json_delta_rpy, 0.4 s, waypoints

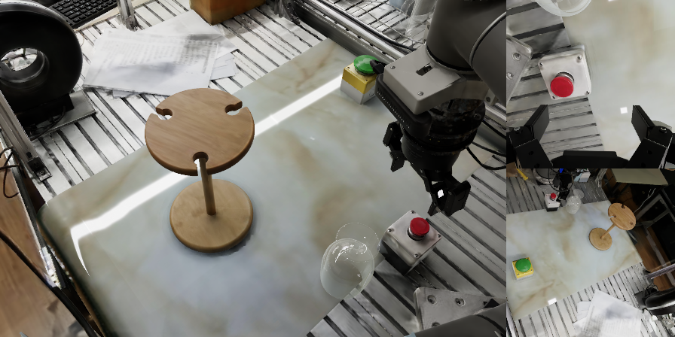R 251 -54 147, -4 -17 -98, 97 -24 1, 87. Camera 130 396 709, 45 -40 -80, -65 -76 1

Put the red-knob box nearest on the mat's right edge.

{"arm": {"position": {"x": -36.3, "y": 15.5, "z": -70.4}, "rotation": {"roll": -0.5, "pitch": 0.5, "yaw": 10.1}}}
